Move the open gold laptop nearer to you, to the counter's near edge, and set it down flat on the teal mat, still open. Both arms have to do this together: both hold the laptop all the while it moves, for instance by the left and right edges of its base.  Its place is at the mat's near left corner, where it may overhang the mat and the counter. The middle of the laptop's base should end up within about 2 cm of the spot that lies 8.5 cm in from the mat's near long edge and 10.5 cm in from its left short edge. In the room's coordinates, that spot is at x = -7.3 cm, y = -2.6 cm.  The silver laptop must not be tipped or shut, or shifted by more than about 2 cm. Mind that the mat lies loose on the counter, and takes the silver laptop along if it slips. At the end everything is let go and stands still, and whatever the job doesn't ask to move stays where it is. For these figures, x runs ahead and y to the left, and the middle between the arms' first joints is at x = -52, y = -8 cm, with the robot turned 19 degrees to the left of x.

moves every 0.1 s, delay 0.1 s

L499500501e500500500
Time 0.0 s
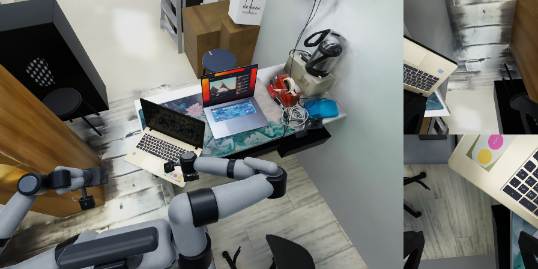C559 R484733339500600499481501598089e549644300 L390702322492595530403499477089e350666236

L497499503500497498500e500500500
L494497506501495497500e499500501
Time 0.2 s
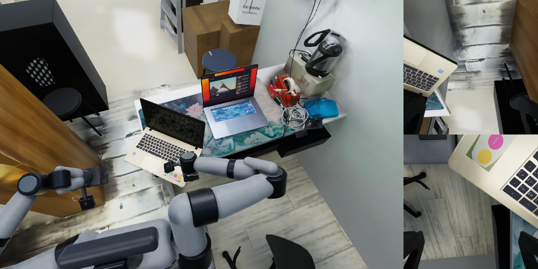C559 R484733339500600499481501598089e549644300 L390702322492595530403499477089e350666236

L491496510501493495500e499500501
L488494513501491494500e498500502
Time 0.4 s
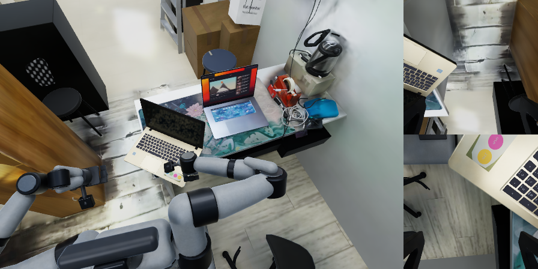C559 R484733339500600499481501598089e549644300 L389702323494595529403501475089e350666236

L485492517502489492500e498500502
L484492518502487491500e498501502
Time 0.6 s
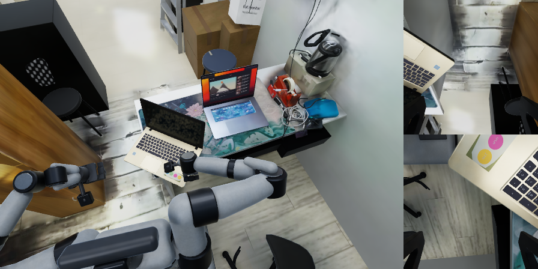C559 R484733339500600499481501598089e549644300 L387701325496596529405505469089e350666236

L481491520502485490500e498501503
L480491522502485489500e497502504
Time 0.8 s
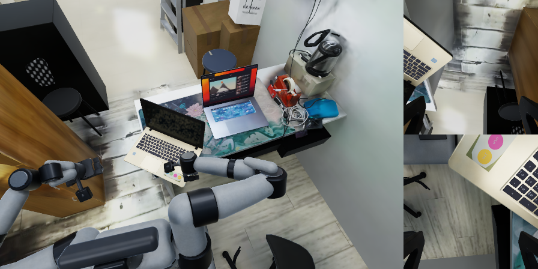C559 R484733339500600499481501598089e549644300 L384700328500596529409511461089e349666237

L478490524503484488500e497502504
L478487525504483487500e498502505
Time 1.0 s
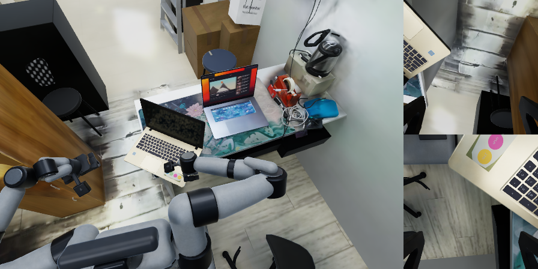C559 R484733339500600499481501598089e549644300 L380700332504596528414518452089e349666238

L477487526504482487500e498502506
L478492525502483486500e497503508
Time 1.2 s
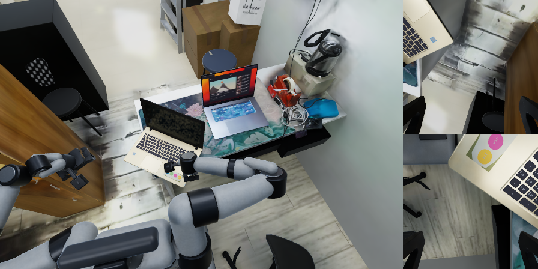C559 R484733339500600499481501598089e549644300 L376698336509595531423526442089e348667239

L478493526502483486500e498502509
L479491528502483485500e498502510
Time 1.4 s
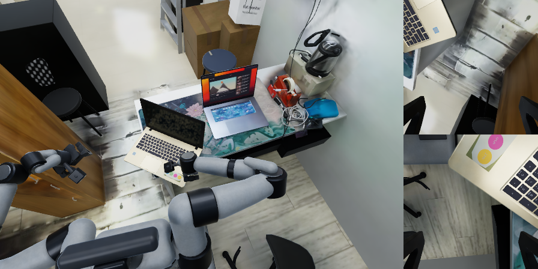C559 R484733339500600499481501598089e549644300 L372698341515594531433533434089e348667240

L482494527502483485500e498501511
L485496526501484486500e499501511
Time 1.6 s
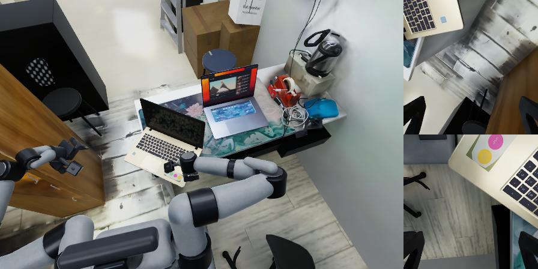C559 R484733339500600499481501598089e549644300 L370698344520592532442538428089e347667242

L488499525500485487500e499501513
L491502525499486487500e499500515
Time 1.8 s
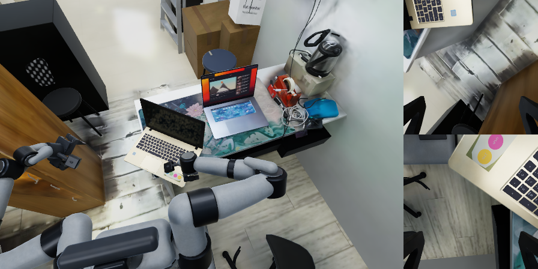C559 R484733339500600499481501598089e549644300 L367699350527590534457543421089e347668245

L495503525499487488500e500499516
L499505524498488489500e501499517
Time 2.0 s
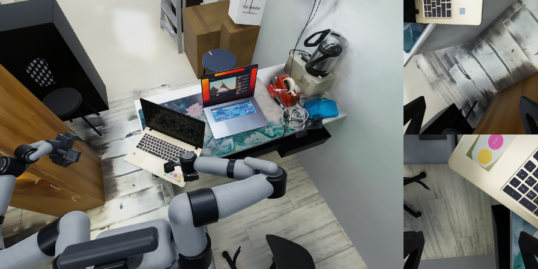C559 R484733339500600499481501598089e549644300 L365701354532588535469545416089e347668247

L503507523497489490500e501498517
L505509521496490491500e502496518
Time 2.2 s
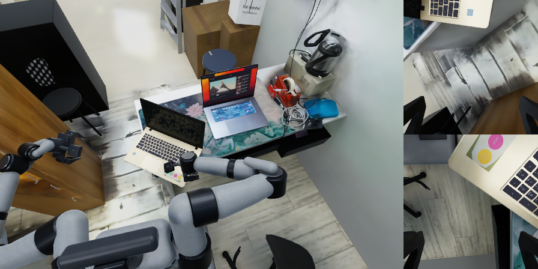C559 R484733339500600499481501598089e549644300 L366703358537586534479544413089e347667251

L508509519496491493500e502495517
L510510518495492495500e503494517
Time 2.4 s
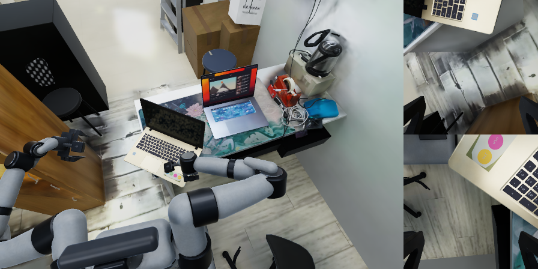C559 R484733339500600499481501598089e549644300 L368707361540586533487541410089e348666254

L512511515495493496500e503493517
L513511513495494497500e503493516
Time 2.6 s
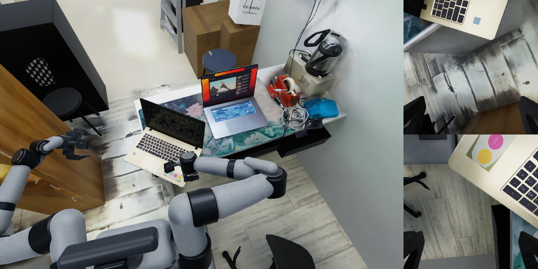C559 R484733339500600499481501598089e549644300 L370709363541586531492537408089e348666256

L512511511495495499500e504492515
L511512508495496500500e504492514
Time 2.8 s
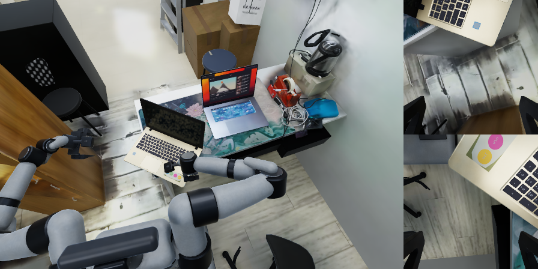C559 R484733339500600499481501598089e549644300 L373713365542586527497532405089e349664260

L510511507496496501500e504492512
L508510505496496501500e504493511
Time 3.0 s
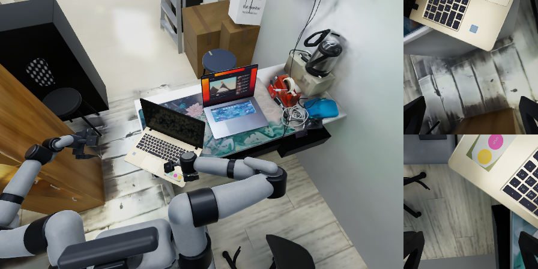C559 R484733339500600499481501598089e549644300 L376717365542587524499527404089e349662263

L508509504497497502500e503494509
L505508503497498502500e503494508
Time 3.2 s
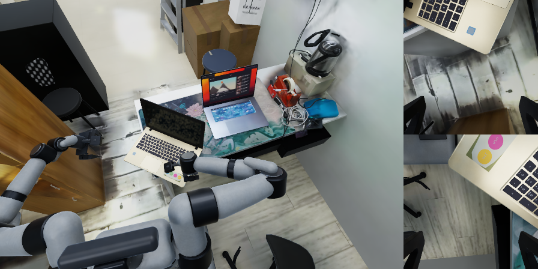C559 R484733339500600499481501598089e549644300 L378719365541588522501524403089e350661264

L504507503498498502500e503495507
L501504503499498502500e502496505
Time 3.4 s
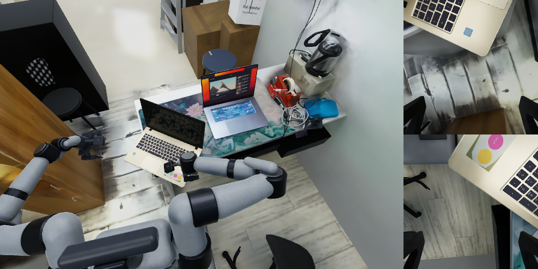C559 R484733339500600499481501598089e549644300 L379721365540589520501522402089e351660266

L501502503e501498503
L499501503e501499502
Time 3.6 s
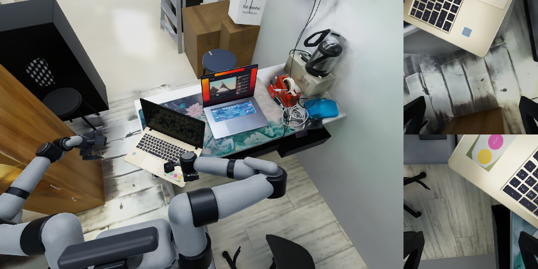C559 R484733339500600499481501598089e549644300 L380722365539590519501521402089e351659266

L498501502
L498501502
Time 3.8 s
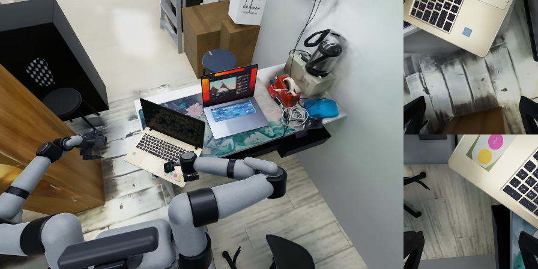C559 R484733339500600499481501598089e549644300 L380722365539590519501521402089e351659267

L498501502
L498501502
L498501502
L498501502
hold
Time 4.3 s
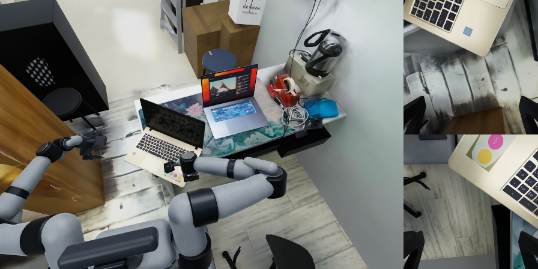C559 R484733339500600499481501598089e549644300 L380722365539590520502521402089e351659267

hold
hold
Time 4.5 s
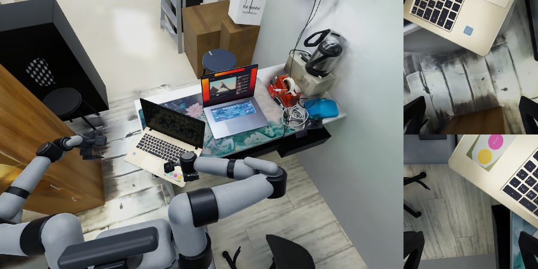C559 R484733339500600499481501598089e549644300 L380722366539590520502521402089e351659267

R500502502502496500476 L502502506499495498464
R500504504504492500476 L504505510498491495464
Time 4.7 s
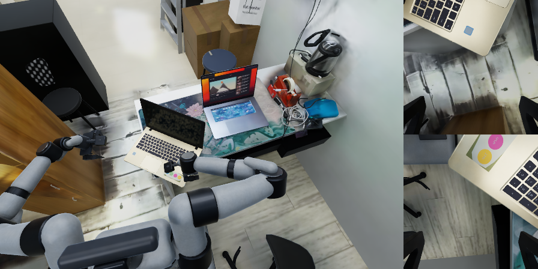C559 R484733339500600499480501598084e549644300 L380722366538590520503521402083e351659267

R500507505505487500488 L509507515497487491478
R503508509507485500500 L512509519496485489500
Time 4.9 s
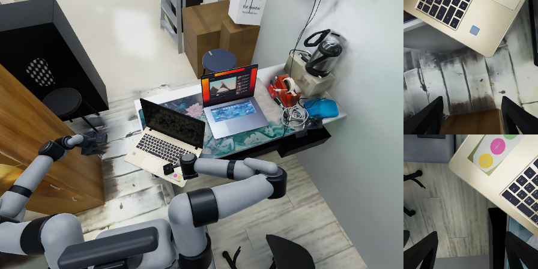C559 R483734339500600501473499596063e549644299 L380723369540589522512519402053e352661269

R505509510508485499500e498488496 L513510521496484489500
R504508510508485499500e497488497 L514510521496484488500
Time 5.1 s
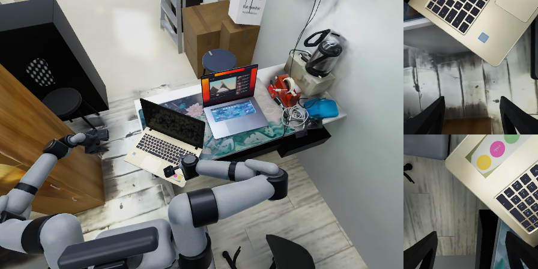C559 R484736340499600506462495592064e549643298 L382725373543587524524515404052e353664272

R501505514509484500500 L514511520496484488500
R497504515510483501500 L514512519496483488500
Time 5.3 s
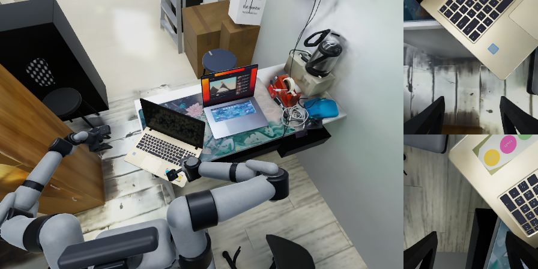C559 R485738342499599510453491588064e549641297 L384727377546584527536510407053e355667275

R502509509508484500500 L514512519496483488500
R503509508507484499500 L514512519496484488500
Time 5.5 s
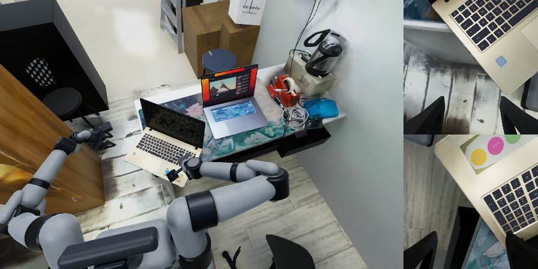C559 R484739344497599517442484580064e548641297 L386729381549582531548504412053e358671278

R504508510508484499500 L514512518496483489500
R503509509507484500500 L516512518496483489500
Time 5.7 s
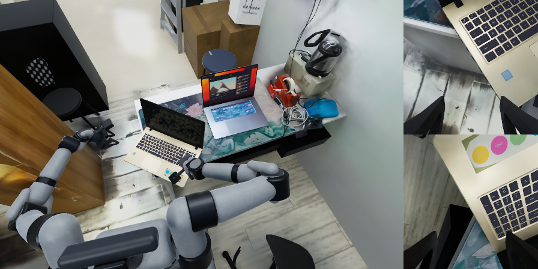C559 R484740346495598521433481572064e549641297 L388732385551579535558498419053e360674281

R503509509507484500500 L517513518497484488500
R504508510508485500500e497497501 L516514517497484488500
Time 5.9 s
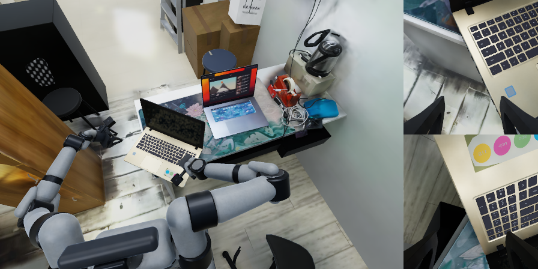C559 R484742348492596526425477562064e549641296 L391734389552576539567492426053e363678283

R503509507507484500500e497498502 L516515515496483488500
R501507510508483500500 L517515515495483488500
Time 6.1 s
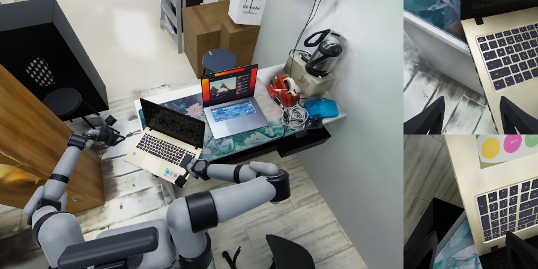C559 R486745348489595528419475554064e549641296 L393736392552573544575486435053e366682286

R497504513509483500500 L518515514496484488500
R500506509507485500500 L518514512497485488500
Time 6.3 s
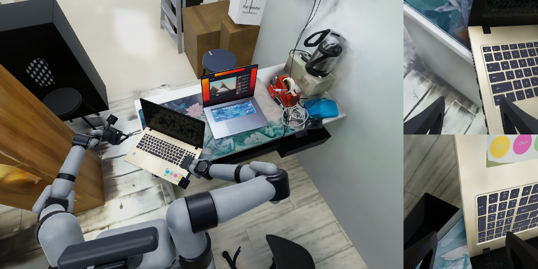C559 R486746351486593533414472542064e548641297 L395739396552571548581478445053e370686288

R499505504504490500500 L513511506497490491500
R500505503503492500500 L511510503497492493500
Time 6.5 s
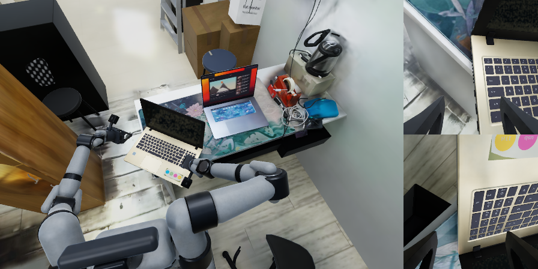C559 R486746353483592536411471534064e548641297 L397741398552568552584473452053e373689289

R499504503503491500500 L508507504498492494500
R500504504503492500500 L510507504499492494500
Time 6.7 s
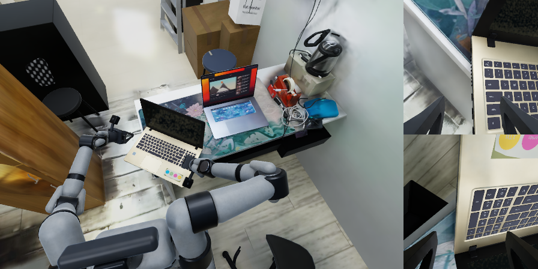C559 R486747354481591537409470527064e548641297 L399743399551567554585468459053e376692290

R499504502502493500500 L509509502498494494500
R499503502502494501500 L506507501498495495500
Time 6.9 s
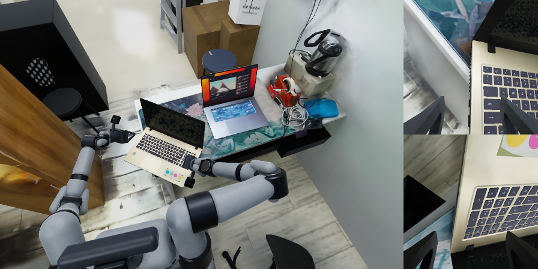C559 R486747355479590538407470522064e548641298 L401744400550566556586465463053e378694290

R500503501502496501500 L504504501499496496500
R500503500501496500500 L504503501500496497500
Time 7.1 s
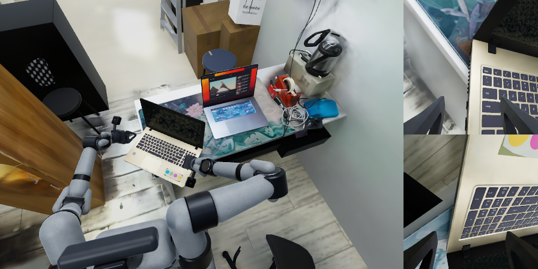C559 R486747355478589539407469519064e547641298 L402746400550566556586463466053e379695290

R500504500501496500500 L505504501499496497500
R500503501501496500500 L506505500499496496500
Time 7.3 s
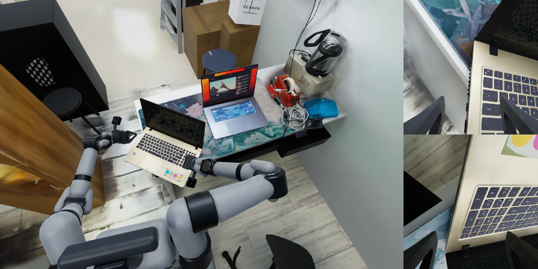C559 R486748356477589539406469516064e547642298 L402746400550565557587462468053e380696290

R499503500501496500500 L506502501500497496500
R499502499 L502502500500498497500
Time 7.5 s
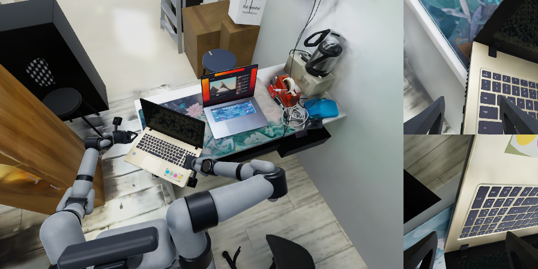C559 R486748356476589540406469513064e547642298 L403747401549565558587460471053e381697290

R499502499
R499502499 L500498501
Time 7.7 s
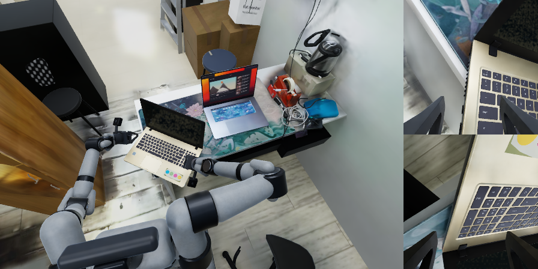C559 R486748357476588540406469512064e547642298 L404748401549565558587459472053e382697290

R499502498
R499502498
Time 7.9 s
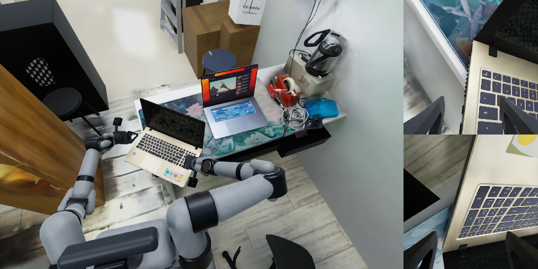C559 R486748357476588540406469512064e547642298 L404748401549564558587459472053e382697290

R499502498
R499502498
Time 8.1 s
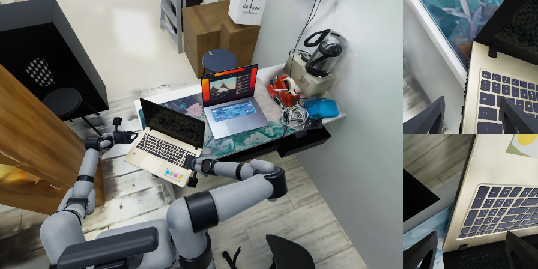C559 R486748357476588540406469512064e547642298 L404747401550564559587458472053e382698290

R499502498
R499502498
hold
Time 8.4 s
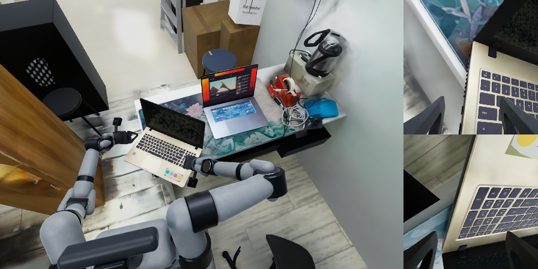C559 R486749356475588540406469512064e547642298 L404747401550564559586458473053e382698290

hold
hold
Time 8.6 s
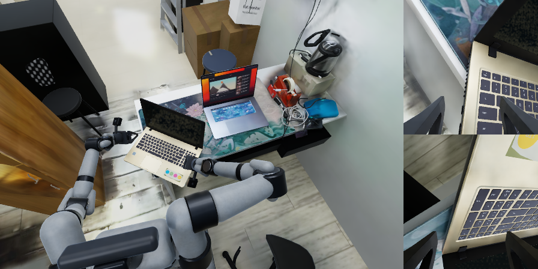C559 R486749356475588540406469512064e547642299 L404747401550564559586458473053e382698290

hold
R499506505 L506507497
R499511510 L511514495500499500500
R497513512 L511517496
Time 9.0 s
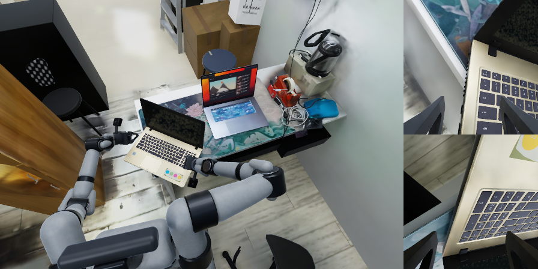C559 R486751357476589539406469512064e547643300 L404749400550564559586457473053e382699290

R494511514 L510512499
R494510510 L509508502
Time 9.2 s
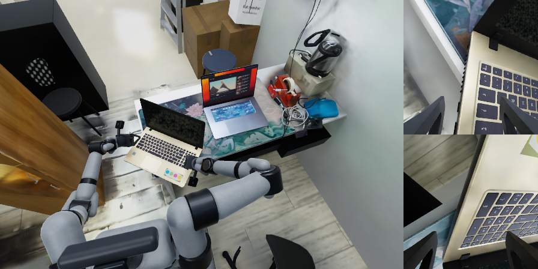C559 R486753359476589539406469511064e546646302 L407752399550563559586456474053e384701289

R494509506 L506507502
R495507503 L505508501
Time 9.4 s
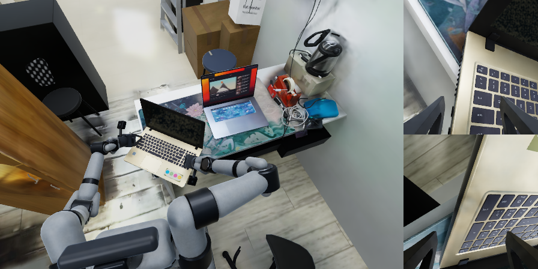C559 R485755361476589539406469511064e545647303 L408753399550563559586456474053e385701289

R497505503 L505507502
R498503504 L504507501
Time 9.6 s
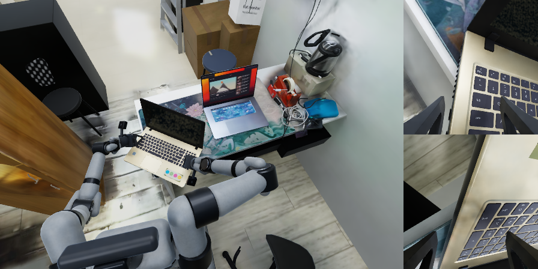C559 R484757360475589538406469511064e544649304 L410754400550563559586456474053e385701289

R498502505 L504506501
R497501506 L503505501
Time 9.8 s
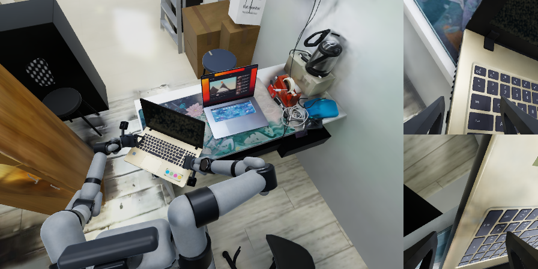C559 R484758360475589538406469511064e544650305 L410755400550563559586456474053e386701290

R497501506 L503506501
R497501507 L503506501
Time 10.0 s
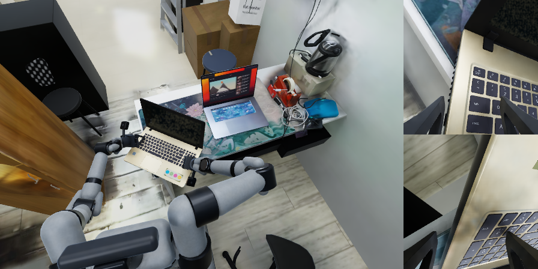C559 R484759360475589538406469511064e544651305 L411756400550563559586456474053e387701290

R495500507 L504506501
R495499506 L504504499
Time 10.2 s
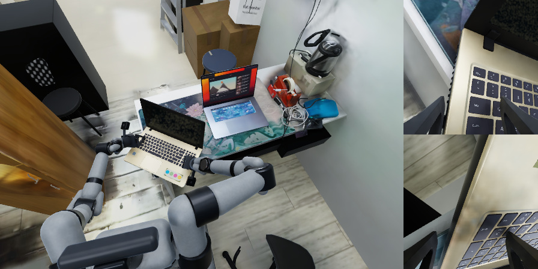C559 R483760361475589538406469511064e543651305 L412756400550563559586456474053e387702290

R494497505501501501500 L505504497499501501500
R494496505502501502500 L508505496498502500500
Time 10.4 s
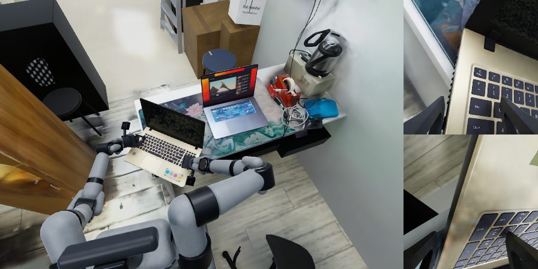C559 R483760361475589538406469511064e543651306 L412757401549563560586457474053e387702290

R491494506 L510504496
R487492507503500503500 L515503495498503498500
